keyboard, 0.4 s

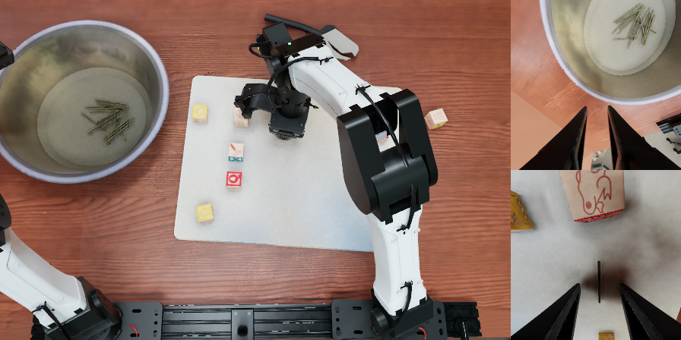R 76 836 368, 2 100 -2, 21 2 98, 51. L -453 661 329, -5 99 9, 77 10 -63, 27. Camera 856, 1 95 31, 100 -1 0

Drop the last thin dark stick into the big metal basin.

R> d3 f1 w1 x4
